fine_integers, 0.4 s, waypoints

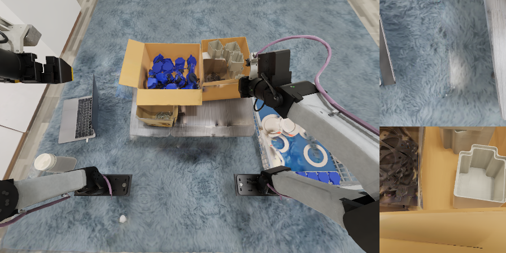R 350 -240 166, 72 5 -70, 8 -100 1, 12. L 278 352 300, 47 -2 -88, -2 -100 2, 94. Camera -7 -36 618, 38 1 -93, 0 -100 -1
35047,-24003,16588,-28703,-1249,-12176,1243,27824,35234,29993,30302,-203,7545,9440

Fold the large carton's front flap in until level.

40212,-22788,18107,-28325,-1717,-12464,1288,27815,35240,29991,30302,-197,7542,9440
